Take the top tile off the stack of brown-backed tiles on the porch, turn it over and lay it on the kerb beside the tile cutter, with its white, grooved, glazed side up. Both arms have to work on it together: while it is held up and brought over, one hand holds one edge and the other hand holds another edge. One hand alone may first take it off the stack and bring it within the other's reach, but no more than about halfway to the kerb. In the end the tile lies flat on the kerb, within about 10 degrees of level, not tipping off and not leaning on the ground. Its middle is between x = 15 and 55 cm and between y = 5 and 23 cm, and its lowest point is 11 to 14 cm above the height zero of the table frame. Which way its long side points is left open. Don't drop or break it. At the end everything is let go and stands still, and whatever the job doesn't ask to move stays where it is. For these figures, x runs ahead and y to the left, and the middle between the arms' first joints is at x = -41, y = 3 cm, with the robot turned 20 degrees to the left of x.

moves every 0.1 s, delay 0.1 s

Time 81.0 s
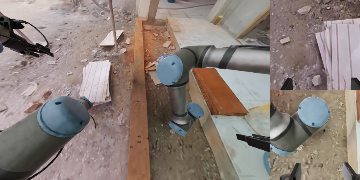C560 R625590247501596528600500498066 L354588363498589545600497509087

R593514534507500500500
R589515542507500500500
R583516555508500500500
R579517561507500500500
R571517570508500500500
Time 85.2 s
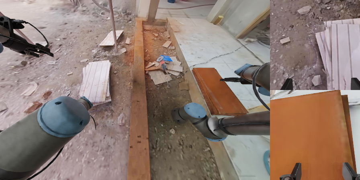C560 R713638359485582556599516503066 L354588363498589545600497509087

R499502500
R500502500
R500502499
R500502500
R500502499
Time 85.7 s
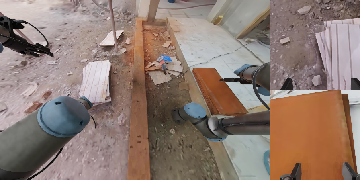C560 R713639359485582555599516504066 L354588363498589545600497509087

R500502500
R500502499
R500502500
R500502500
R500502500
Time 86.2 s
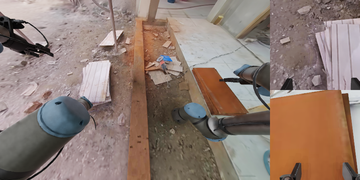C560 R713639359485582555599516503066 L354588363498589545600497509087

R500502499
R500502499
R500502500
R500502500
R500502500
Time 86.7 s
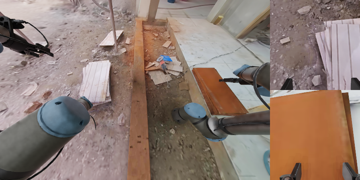C560 R713640359485582556599516503066 L354588363498589545600497509087

R500502499
R500502499
hold
R500502500
R500502500
R500502500
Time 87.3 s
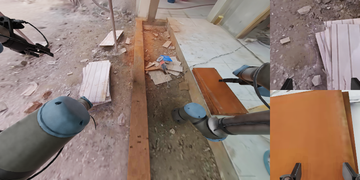C560 R713641359485582555599516503066 L354588363498589545600497509087

R500502499
R500502499
R500502500
hold
R500502500
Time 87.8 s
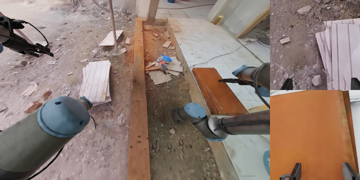C560 R713642359485582555599516503066 L354588363498589545600497509087

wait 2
R500501499
R500502499
R500500500
hold
R500499500
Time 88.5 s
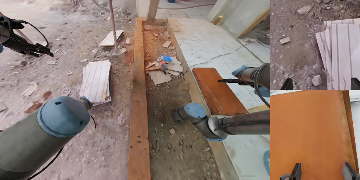C560 R713642359485582556599516504066 L354588363498589545600497509087

hold
R500498500
R500496500
R500496500
R500497500
hold
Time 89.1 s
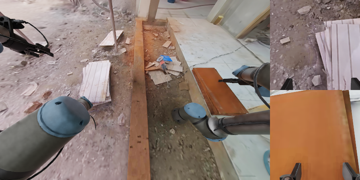C560 R713641359485582555599516503066 L354588363498589545600497509087

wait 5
R504498500
R507496501
R514496500
R518498500
R520500500
R518501500
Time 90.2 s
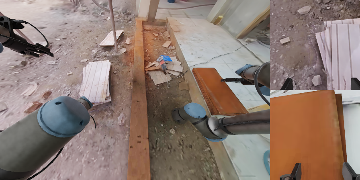C560 R719640359485582555599516504066 L354588363498589545600497509087

R511502500
R505503500
R500506500
R500508500
R499509500
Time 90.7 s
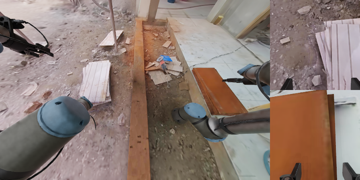C560 R722641360485582556599515504066 L354588363498589545600497509087

R500507500
R499504500
R499503500
R496502499
R494501499
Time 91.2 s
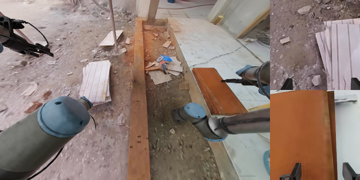C560 R721643359485582555599516503066 L354588363498589545600497509087

R490500500
R489500501500499500500
R487501501
R488501502500497500500
R487501502
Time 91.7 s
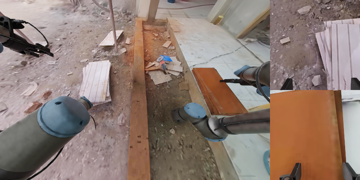C560 R717643360485582555599515505066 L354588363498589545600497509087

R487501502500497500500
R486500502500498501500
R487500502500497501500
R486500502500497501500
R486501502500497500500
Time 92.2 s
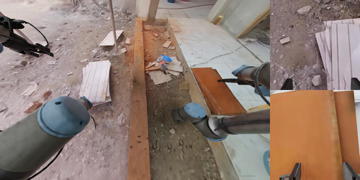C560 R711643361482582555598516509066 L354588363498589545600497509087

R486501502500497500500
R487501502
R488501502500498501500
R489501502500498501500
R492501501
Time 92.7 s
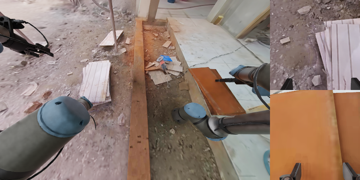C560 R706643362480582554598515512066 L354588363498589545600497509087

R493501500
R496501500
R497501500
hold
hold
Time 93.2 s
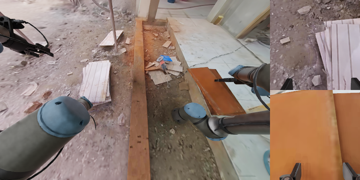C560 R705643362480582554598516513066 L354588363498589545600497509087

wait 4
R500497500
R502494500
R503482488499500500500
R504473477499500499500
R503471456498501497500
R501477445497502497500
R495477424496502496500
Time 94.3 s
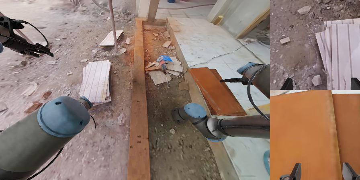C560 R706634352481583552598514513066 L354588363498589545600497509087

R490474413495502496500
R483470407494503495500
R479470408494503496500
R471470411494503496500
R466469412495502497500
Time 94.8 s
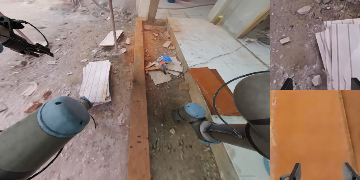C560 R698620308489589545599508507066 L354588363498589545600497509087

R457469417494502497500
R453469418494502497500
R445470424494503497500
R440470428494503497500
R432470436494502497500
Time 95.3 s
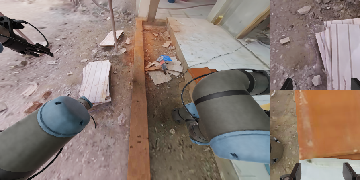C560 R675606271495593536600504503066 L354588363498589545600497509087

R427470440494502497500
R420472449495502498500
R416473456495502499500
R411475469495502499500
R408476477495502499500
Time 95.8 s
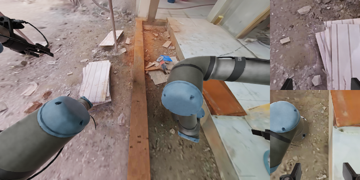C560 R638593248499596528600501500066 L354588363498589545600497509087

R407481491496501499500
R409484499
R414490511498500500500
R418494518
R425498530
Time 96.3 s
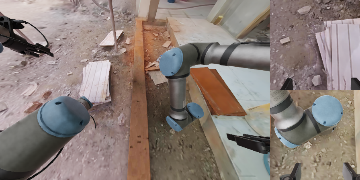C560 R597587249500597524600501499066 L354588363498589545600497509087

R428499537
R436501549501500499500
R441503556
R453509570504500498500
R461514579505499498500
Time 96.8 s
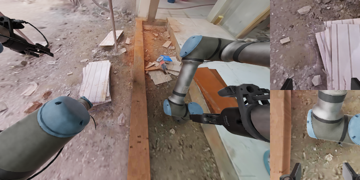C560 R568588272501597525600500499066 L354588363498589545600497509087

R479520590508499495500
R490523594509498494500
R508527595511498491500
R517529593511498489500
R533531588510499486500
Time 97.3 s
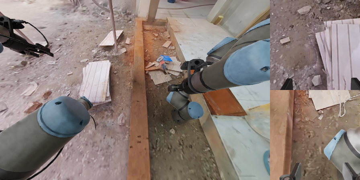C560 R565599314510591539599489501066 L354588363498589545600497509087

R542531585510499484500
R556531576508499481500
R564531570507500478500
R575531558504501475500
R581530550503502473500
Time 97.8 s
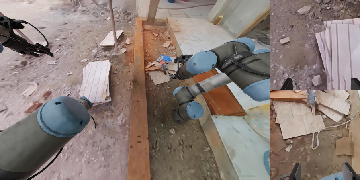C560 R590613349537578550591458499066 L354588363498589545600497509087

R589529535499503471500
R593528526496505469500
R587524511492506471500
R579521502490507473500
R563516493490506478500
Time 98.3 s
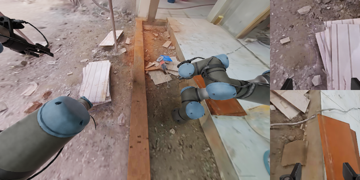C560 R630625359571557541563423498066 L354588363498589545600497509087

R554514490490506480500
R537509490492505486500
R529507491493505489500
R514503495496502495500
R507502497498501497500
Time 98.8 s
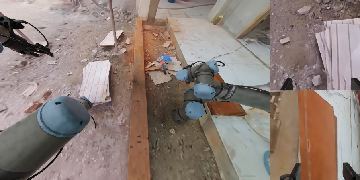C560 R647629355585544529545411504066 L354588363498589545600497509087

hold
hold
hold
hold
R500503500499502497466
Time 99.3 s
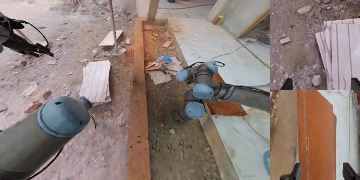C560 R647629355585544529545411504066 L354588363498589545600497509087

R500506500499504494466
R501511499499507488467
R502514498500508484482
R503516497500510482500
R503515497500510482500
